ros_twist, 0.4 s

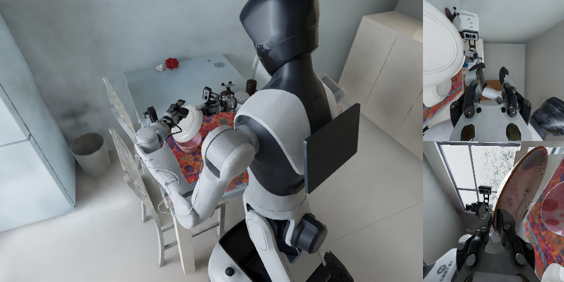R 474 -14 241, 28 95 13, 8 11 -99, 7. L 441 91 337, 37 -93 5, 4 7 100, 30. Camera -378 630 1054, 55 -47 -69, -65 -76 0

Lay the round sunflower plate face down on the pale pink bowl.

right_twist: {linear: {x: 0.002, y: 0.011, z: -0.024}, angular: {x: 0.15, y: 0.02, z: 0.02}}
right_gripper: {position: 0.000}
left_twist: {linear: {x: 0.000, y: 0.001, z: -0.001}, angular: {x: 0.00, y: 0.00, z: 0.00}}
left_gripper: {position: 0.030}
